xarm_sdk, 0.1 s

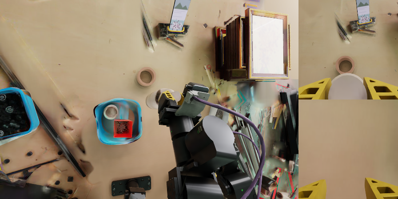R 271 -123 155, 40 2 -91, 7 -100 1, 38. L 449 55 348, 75 -11 -66, -17 -99 -2, 31. Camera 442 216 723, -1 -23 -97, -2 -97 23
right.set_servo_cartesian([271.1, -122.9, 154.7, 179.5, -23.8, 4.3])
right.set_gripper_position(352)
left.set_servo_cartesian([449.0, 55.1, 347.8, -177.9, -49.0, -11.2])
left.set_gripper_position(282)

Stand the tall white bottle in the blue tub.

right.set_servo_cartesian([271.2, -123.0, 154.8, 179.4, -23.8, 4.4])
right.set_gripper_position(342)
left.set_servo_cartesian([427.0, 97.7, 380.0, -179.8, -54.8, -4.1])
left.set_gripper_position(0)
